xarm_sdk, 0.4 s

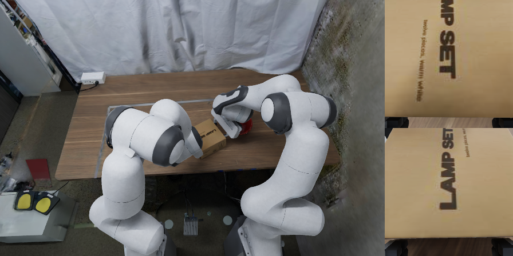R 505 -142 62, -19 41 -89, 89 45 1, 78. L 423 14 70, 13 -24 -96, -90 -44 -1, 78. Camera -179 36 1125, 55 -2 -83, -7 -100 -2
right.set_servo_cartesian([504.6, -141.9, 62.3, 179.2, -26.7, 117.3])
right.set_gripper_position(850)
left.set_servo_cartesian([423.3, 13.6, 70.4, -179.2, -16.2, -64.1])
left.set_gripper_position(850)

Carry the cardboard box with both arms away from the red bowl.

right.set_servo_cartesian([492.4, -114.2, 93.1, 179.8, -27.5, 117.8])
left.set_servo_cartesian([439.2, -12.5, 106.7, -179.7, -16.7, -63.7])
